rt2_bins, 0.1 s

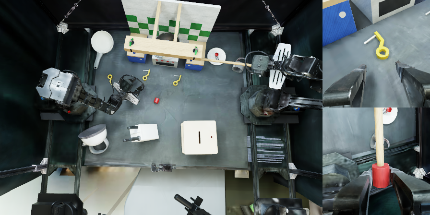R 101 -360 285, 37 17 -91, 93 -12 35, 23. L 107 157 29, 72 -53 -44, -60 -80 -1, 42. Camera -200 22 1029, 18 1 -98, 2 -100 -1

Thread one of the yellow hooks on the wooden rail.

0 130 141 128 129 128 128 255 128 128 128 128 128 128 87
